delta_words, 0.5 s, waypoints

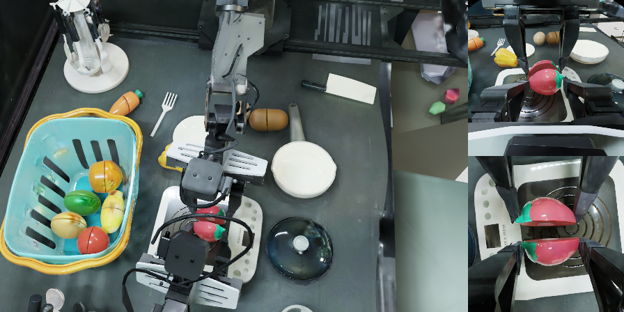R -32 695 303, -13 86 -49, -97 -1 24, 48. L -38 698 266, 25 35 90, 96 0 -27, 48. Camera 773, 1 86 51, 100 -1 0

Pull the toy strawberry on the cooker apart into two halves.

R right 2 down 14 away 7 tipaway 1 close 37 L left 2 down 15 near 6 tipnear 1 close 37
